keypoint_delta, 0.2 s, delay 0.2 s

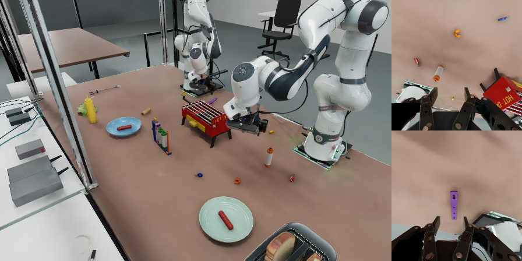R 82 697 1536, 24 87 44, -88 0 47, 53. L 234 581 880, 25 89 38, -88 5 47, 58. Camera 806, 0 55 84, 100 0 0

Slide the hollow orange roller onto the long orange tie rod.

R500500500496500502504500498 L566506498521492510502497496
